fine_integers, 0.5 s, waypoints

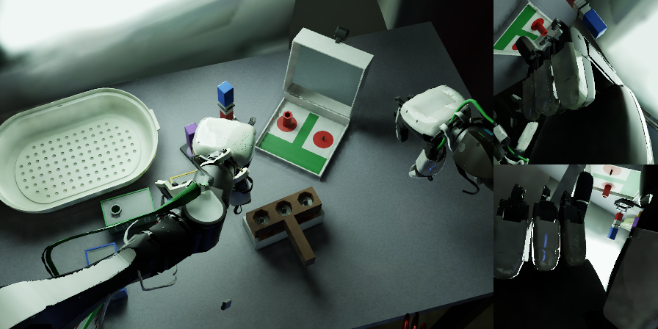R 393 -290 97, 14 54 -83, -99 14 -8, 51, tips 41 111 70, 45 35 76, 24 75 5, 38 73 -10, 51 70 -25. L 445 5 108, -12 -54 -84, 92 -37 11, 44, tips 34 -104 77, 36 -34 79, 22 -73 12, 37 -72 -1, 51 -71 -14. Camera -18 164 1008, 46 -17 -87, -35 -94 0
39303,-29033,9711,-17405,19468,4382,5090,4051,11065,7022,4453,3477,7619,2411,7496,489,3803,7265,-985,5079,6951,-2540,44512,515,10783,22398,14638,-5708,4434,3386,-10382,7654,3616,-3401,7933,2197,-7282,1219,3700,-7198,-59,5142,-7057,-1380

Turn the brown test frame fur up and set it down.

39072,-28648,9593,-17402,19429,4490,5487,4053,11046,7022,4460,3545,7605,2411,7496,489,3808,7266,-979,5079,6951,-2540,40167,-821,10487,18463,17236,-6749,5569,3370,-10499,7674,3598,-3282,7959,2194,-7282,1216,3697,-7197,-63,5142,-7057,-1380
